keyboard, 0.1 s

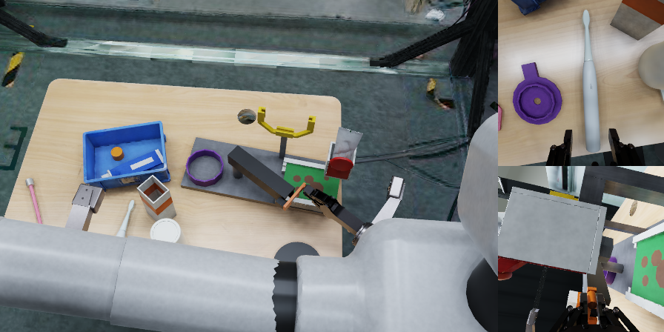R 129 1004 505, -76 0 65, 12 98 15, 11. L -314 1042 356, 7 95 31, 98 0 -22, 46. Camera 1115, 0 87 49, 100 0 0

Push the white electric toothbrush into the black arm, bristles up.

R> a1 r4 s1 i3 l3 x11
